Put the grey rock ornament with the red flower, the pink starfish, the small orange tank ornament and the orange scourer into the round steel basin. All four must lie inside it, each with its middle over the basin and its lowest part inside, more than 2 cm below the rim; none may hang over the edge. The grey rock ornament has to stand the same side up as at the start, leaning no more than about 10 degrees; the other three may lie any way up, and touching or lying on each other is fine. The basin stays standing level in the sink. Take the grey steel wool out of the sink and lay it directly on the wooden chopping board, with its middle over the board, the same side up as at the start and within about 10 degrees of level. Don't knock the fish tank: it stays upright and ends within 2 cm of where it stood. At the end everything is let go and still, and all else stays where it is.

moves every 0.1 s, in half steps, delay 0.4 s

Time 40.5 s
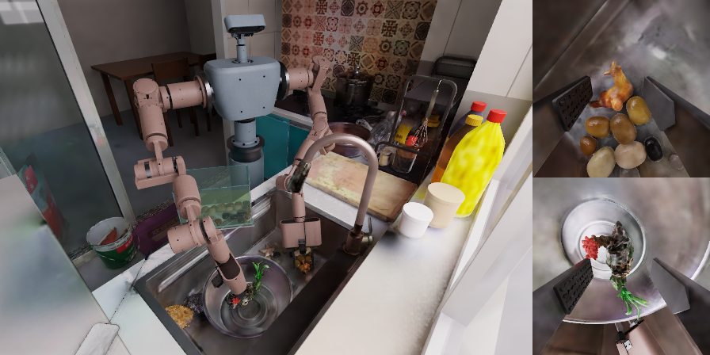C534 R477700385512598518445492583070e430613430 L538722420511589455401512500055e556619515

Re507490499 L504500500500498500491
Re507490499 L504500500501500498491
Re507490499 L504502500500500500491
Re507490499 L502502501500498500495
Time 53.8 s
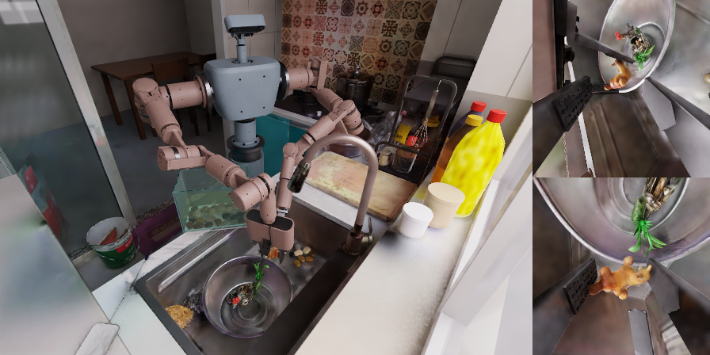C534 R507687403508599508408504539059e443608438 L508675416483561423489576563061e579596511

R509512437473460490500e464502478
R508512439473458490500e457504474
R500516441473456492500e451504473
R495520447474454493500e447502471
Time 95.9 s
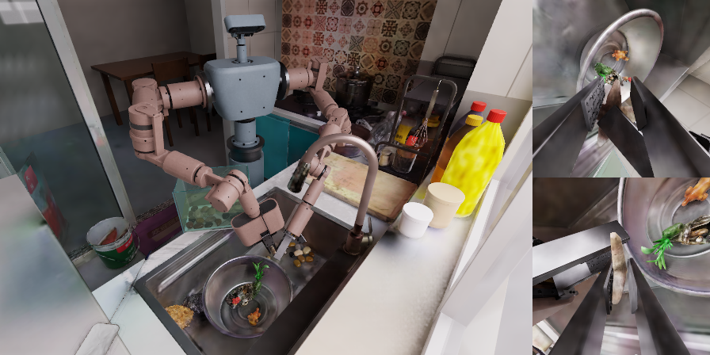C534 R506683410529595512413531463013e417589421 L511684405450565443500434425030e575601511

L517482514
L520480513500502500500e530478507
L520480513e530480507
L515484510
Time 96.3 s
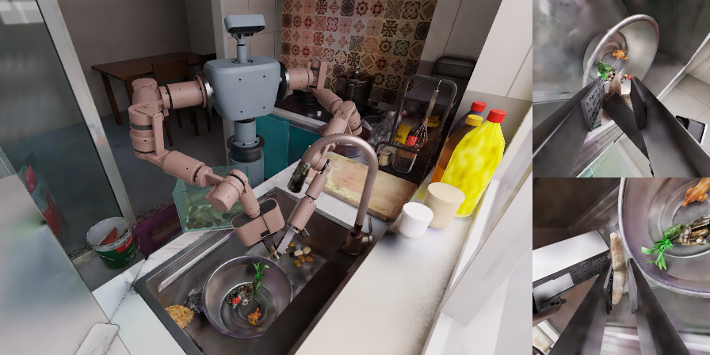C534 R506683409529595511413531462013e417589421 L513680408450565443500434425030e582595512

L506492506
hold
hold
hold
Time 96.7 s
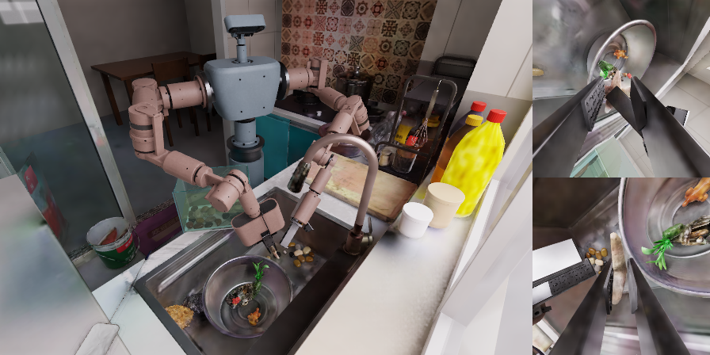C534 R506683409529595511413531462013e417589421 L516677411449565444499434425030e586591512

hold
R502508471494504499500e504500502
R503524420481512497500e506500501
R500526411479512497500e508500502
R499512456489504499500e505500503
R502502492
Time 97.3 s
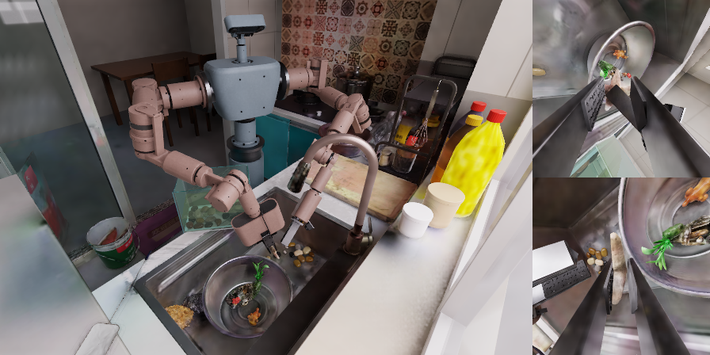C534 R506684404530595507412530464013e417589421 L516677411449565444499434425030e586590513

hold
hold
hold
hold
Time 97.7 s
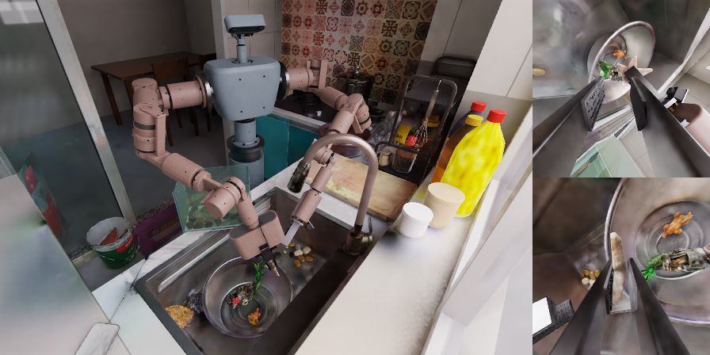C534 R506687396531595499411528465013e418589421 L516677411449565444499434425030e586590513

R493534483495502502500e507514504
R477606446481504506500e519544511
R463652425470502509500e526566519
R468622446476498507500e521556516
R486554483489498503500e510526507
R498512499
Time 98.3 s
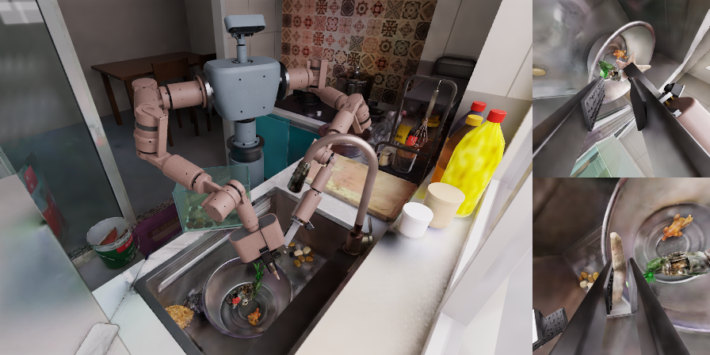C534 R504696390530595492410525465013e419592422 L516677411449565444499434425030e586590513

hold
hold
hold
R500504500
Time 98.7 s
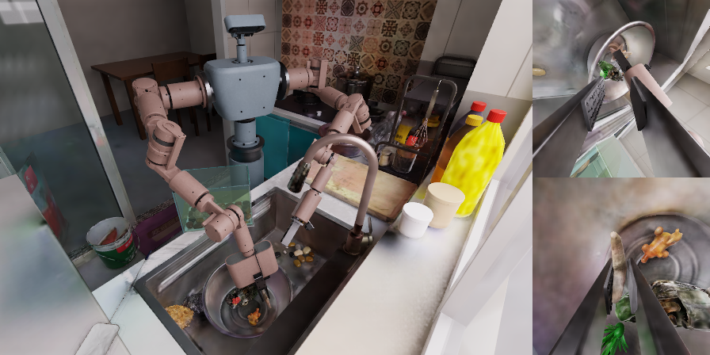C534 R500712383526595481409518462013e422600424 L516677411449565444499434425030e586590513

R500506500
R502506501
R500508500
R500508500
R500506500
R500506500
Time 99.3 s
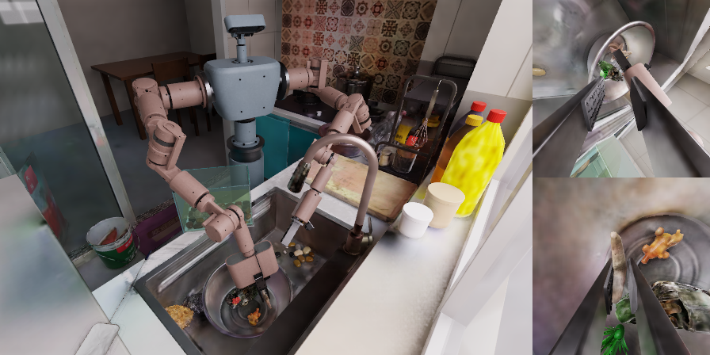C534 R500713383527595481409518462013e422601424 L516677411449565444499434425030e586590513

R500506500
R500506500
R500504500
R499504502
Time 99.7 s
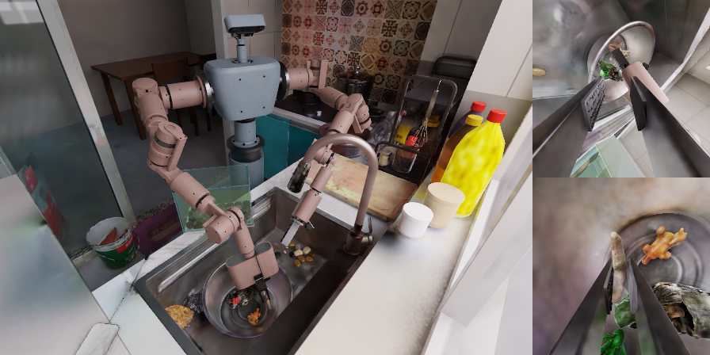C534 R500714383527595481409518462013e423602425 L516677411449565444499434425030e586590513

R500506500
R500506500
R499506502
R500504500
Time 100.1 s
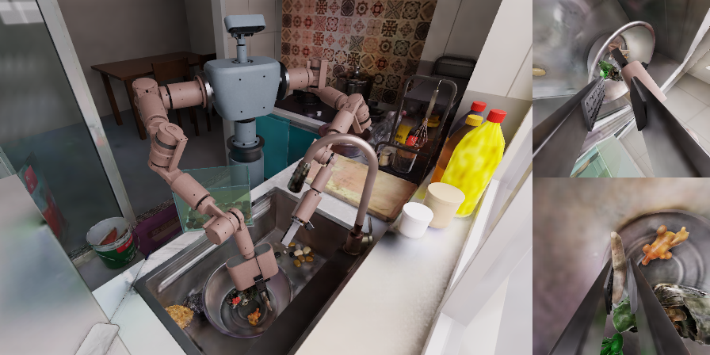C534 R500715383527595481409518461013e423603425 L516677411449565444499434425030e586590513

R500504500
R500504500
hold
hold
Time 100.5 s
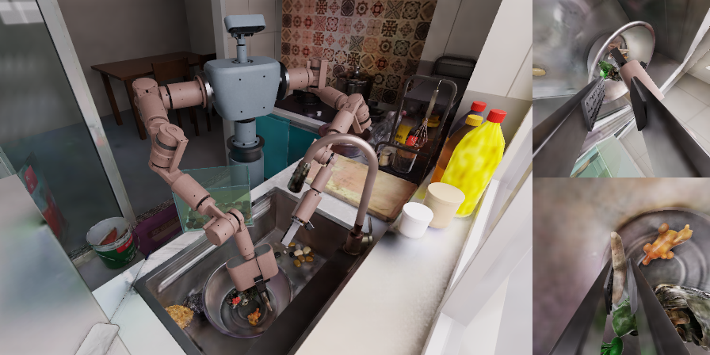C534 R500716383527595481409518462013e423603425 L516677411449565444499434425030e586590513

hold
hold
R500500500498500499518
R500500500498500499518
